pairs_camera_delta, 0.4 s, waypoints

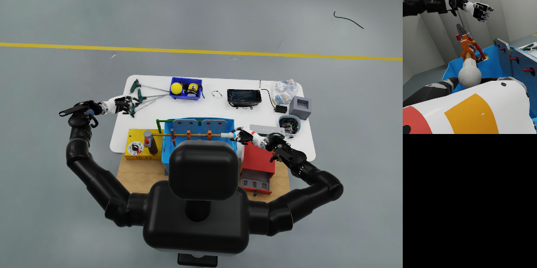R 142 12 1189, -100 -4 0, 3 -64 77, 29, tips -40 126 185, -43 176 203, -47 126 145, -65 132 133, -87 137 128. L -303 -153 1176, 98 -17 12, -18 -45 87, 30, tips 36 105 197, 39 171 208, 41 119 149, 61 124 139, 84 127 136. Camera 1284, 2 -50 -87

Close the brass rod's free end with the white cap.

R: position x=-4 y=-2 z=-1 rotation rx=+0.4 ry=-0.4 rz=+0.2 grip=-29 thumb thumb_x=+0 thumb_y=+0 thumb_z=+0 little little_x=+0 little_y=+0 little_z=+0 | L: position x=+0 y=+0 z=+0 rotation rx=+0.0 ry=+0.0 rz=+0.0 grip=+5 index index_x=+0 index_y=+0 index_z=+0
